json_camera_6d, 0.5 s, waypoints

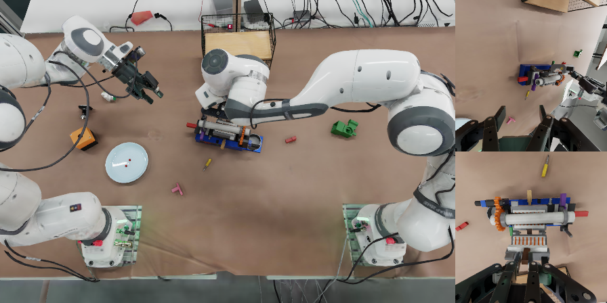R 5 -177 964, 9 14 99, -97 -22 12, 15. L -277 -205 963, 62 58 52, 75 -24 -62, 60. Camera 1055, -2 -33 -94
{"right": {"position": [0.005, -0.177, 0.964], "rotation": [-0.235, 0.965, -0.117, -0.968, -0.222, 0.115], "gripper": 0.015}, "left": {"position": [-0.277, -0.205, 0.963], "rotation": [0.237, -0.777, 0.584, 0.748, -0.238, -0.620], "gripper": 0.060}}

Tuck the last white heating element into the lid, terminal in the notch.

{"right": {"position": [0.006, -0.184, 0.971], "rotation": [-0.248, 0.936, -0.250, -0.966, -0.220, 0.136], "gripper": 0.000}, "left": {"position": [-0.276, -0.205, 0.963], "rotation": [0.237, -0.777, 0.584, 0.748, -0.238, -0.620], "gripper": 0.060}}
